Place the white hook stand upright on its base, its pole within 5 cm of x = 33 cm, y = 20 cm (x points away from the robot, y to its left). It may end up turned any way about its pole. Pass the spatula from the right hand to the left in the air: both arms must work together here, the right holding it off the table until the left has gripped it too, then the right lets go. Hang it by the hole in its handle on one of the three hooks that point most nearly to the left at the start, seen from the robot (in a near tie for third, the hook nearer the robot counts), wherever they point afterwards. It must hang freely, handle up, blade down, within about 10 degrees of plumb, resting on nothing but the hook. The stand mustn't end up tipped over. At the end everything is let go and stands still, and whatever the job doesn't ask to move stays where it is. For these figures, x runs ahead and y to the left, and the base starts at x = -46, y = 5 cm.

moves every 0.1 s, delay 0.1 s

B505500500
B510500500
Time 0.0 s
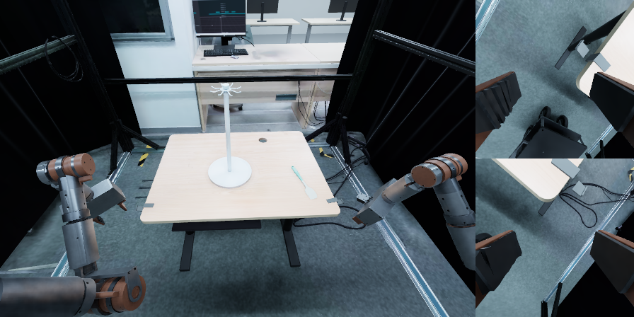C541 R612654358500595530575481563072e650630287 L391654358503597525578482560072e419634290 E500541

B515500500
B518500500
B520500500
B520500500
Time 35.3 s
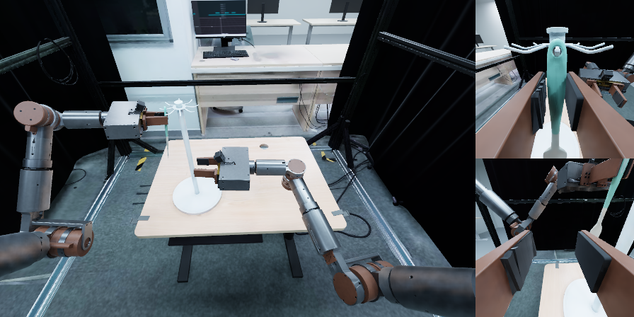C540 R468599356400499500500500600041e563625287 L444576386595513527527500404018e375617308 E500541

L502501500501500497490
L502501500
L502501500501500498490
L502501501501500497490
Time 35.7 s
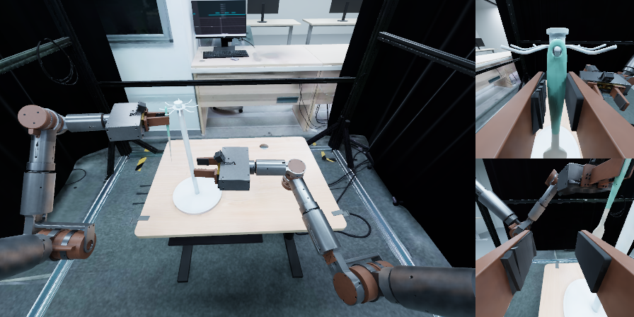C540 R468599356400499500500500600041e563625287 L445576386596510527527500404018e377618307 E500541

L502501501500500496490
hold
hold
hold
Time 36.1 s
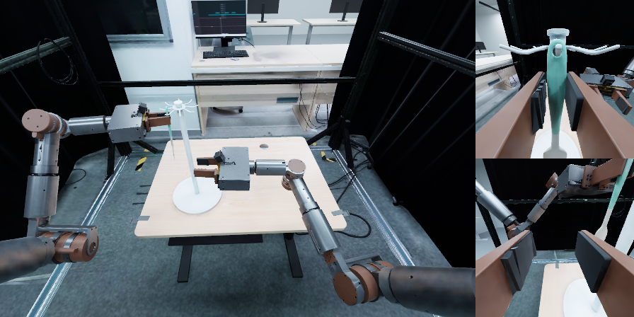C540 R468599356400499500500500600041e563625287 L446576386596505527527500404018e379620306 E500541

hold
hold
L500500500500500500527
L500500500500500500527
L500501500500500500515
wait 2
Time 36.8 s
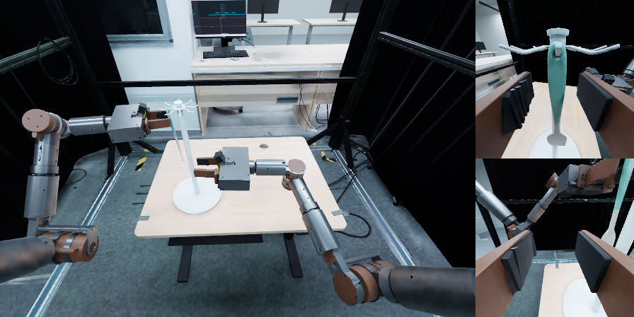C540 R468599356400499500500500600041e563625287 L446576386596505527527500404044e379620306 E500541

hold
hold
hold
hold
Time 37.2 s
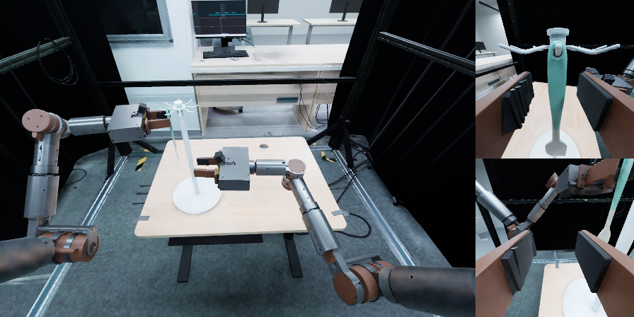C540 R468599356400499500500500600041e563625287 L446576386596505527527500404044e379620306 E500541

hold
L483501497e490500498
L446499488e469500491
L421496480e455498486
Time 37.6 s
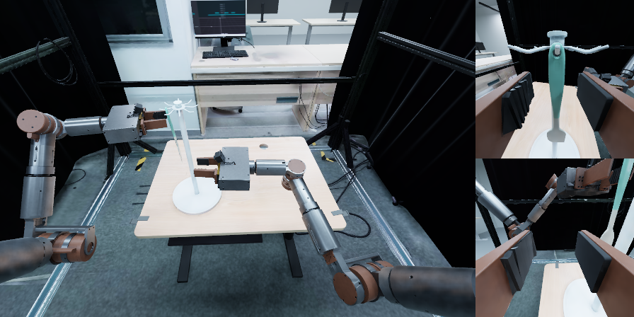C540 R468599356400499500500500600041e563625287 L440576384596505526526500403044e376620305 E500541

L435494482e463497488
L471497493e484498495
L495500499
hold
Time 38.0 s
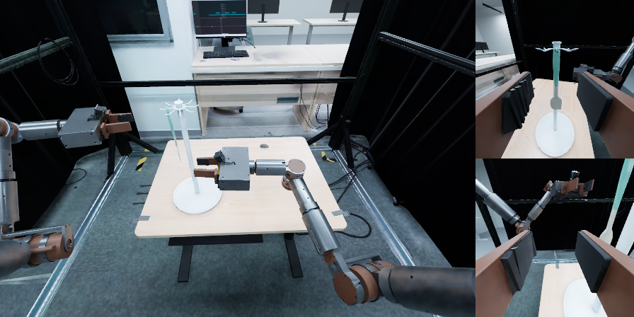C540 R468599356400499500500500600041e563625287 L419575379596505527527500404044e364619301 E500541

hold
hold
hold
hold
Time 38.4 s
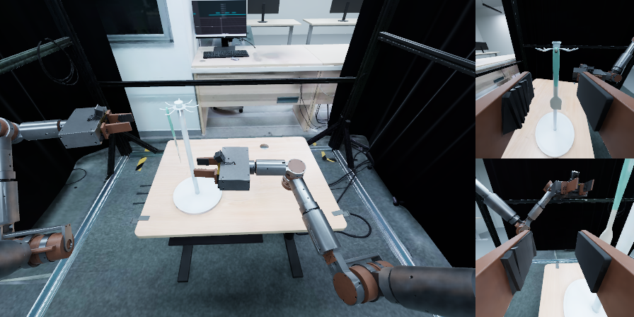C540 R468599356400499500500500600041e563625287 L419575379596505527527500404044e364619301 E500541

hold
hold
hold
hold
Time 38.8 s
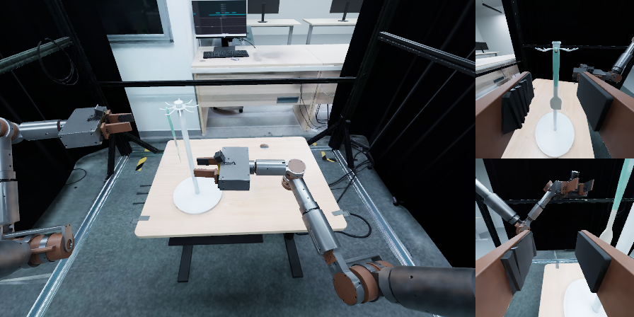C540 R468599356400499500500500600041e563625287 L419575379596505527527500404044e364619301 E500541

hold
hold
hold
hold
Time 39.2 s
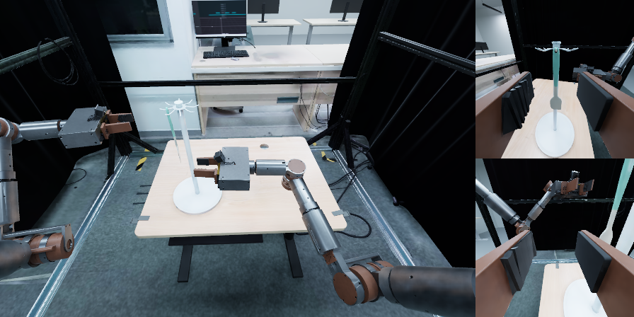C540 R468599356400499500500500600041e563625287 L419575379596505527527500404044e364619301 E500541

done
